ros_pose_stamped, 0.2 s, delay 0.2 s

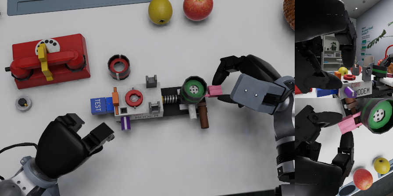R 315 -145 61, -11 66 -74, 98 20 3, 21, tips 5 70 127, 4 98 122, -41 42 60. L 217 98 106, 43 -54 -72, -27 68 -68, 25, tips 6 -67 119, 2 -105 125, -40 -49 61. Camera 54 30 776, 34 -3 -94, -8 -100 0
right_pose: {position: {x: 0.3150, y: -0.1449, z: 0.0611}, orientation: {x: -0.587, y: -0.725, z: -0.240, w: 0.268}}
right_gripper: {position: 0.0206}
right_thumb: {thumb_x: 0.0048, thumb_y: 0.0695, thumb_z: 0.1267}
right_index: {index_x: 0.0035, index_y: 0.0977, index_z: 0.1217}
right_middle: {middle_x: -0.0409, middle_y: 0.0418, middle_z: 0.0598}
left_pose: {position: {x: 0.2172, y: 0.0983, z: 0.1059}, orientation: {x: -0.212, y: 0.903, z: -0.337, w: 0.160}}
left_gripper: {position: 0.0248}
left_thumb: {thumb_x: 0.0056, thumb_y: -0.0668, thumb_z: 0.1188}
left_index: {index_x: 0.0018, index_y: -0.1054, index_z: 0.1248}
left_middle: {middle_x: -0.0396, middle_y: -0.0488, middle_z: 0.0606}

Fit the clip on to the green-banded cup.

right_pose: {position: {x: 0.3147, y: -0.1339, z: 0.0625}, orientation: {x: -0.587, y: -0.726, z: -0.239, w: 0.268}}
right_gripper: {position: 0.0146}
right_index: {index_x: 0.0034, index_y: 0.0981, index_z: 0.1218}
left_gripper: {position: 0.0302}
left_thumb: {thumb_x: 0.0057, thumb_y: -0.0671, thumb_z: 0.1188}
left_middle: {middle_x: -0.0396, middle_y: -0.0488, middle_z: 0.0605}
